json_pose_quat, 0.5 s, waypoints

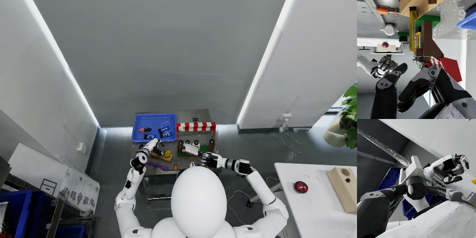R 422 -65 203, 15 90 40, 54 27 -80, 28, tips -5 111 212, -5 156 204, -15 117 145, -33 120 143, -51 125 142. L 494 138 139, 17 -91 -37, 98 18 -1, 30, tips 86 99 177, 88 159 182, 74 120 126, 90 121 117, 107 125 111. Camera -59 52 1117, 62 -1 -78, -1 -100 0
{"right": {"position": [0.422, -0.065, 0.203], "rotation": [0.791, -0.537, -0.095, -0.278], "gripper": 0.028, "thumb": [-0.005, 0.111, 0.212], "index": [-0.005, 0.156, 0.204], "middle": [-0.015, 0.117, 0.145], "ring": [-0.033, 0.120, 0.143], "little": [-0.051, 0.125, 0.142]}, "left": {"position": [0.494, 0.138, 0.139], "rotation": [0.428, 0.528, 0.638, -0.361], "gripper": 0.030, "thumb": [0.086, 0.099, 0.177], "index": [0.088, 0.159, 0.182], "middle": [0.074, 0.120, 0.126], "ring": [0.090, 0.121, 0.117], "little": [0.107, 0.125, 0.111]}}

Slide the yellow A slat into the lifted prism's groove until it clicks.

{"right": {"gripper": 0.000}, "left": {"position": [0.481, 0.127, 0.080], "rotation": [0.565, 0.400, 0.620, -0.369], "gripper": 0.028}}
